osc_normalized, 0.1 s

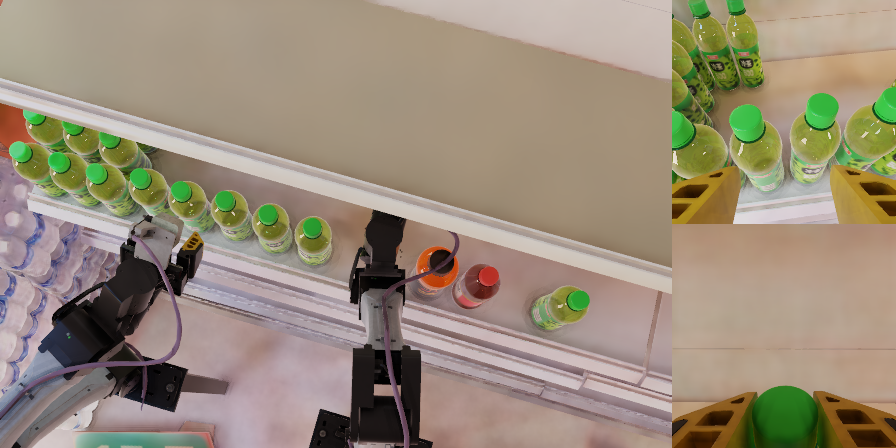R 475 -150 200, 100 0 -5, 1 -100 2, 30. L 239 163 249, 86 -10 -50, -11 -99 1, 50. Camera 56 -145 1495, 21 6 -98, 28 -96 0

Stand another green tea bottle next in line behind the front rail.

[-0.088, 0.016, -0.008, 0.001, 0.007, 0.041, 1.00, 0.000, 0.000, 0.000, 0.000, 0.000, 0.000, -0.06]
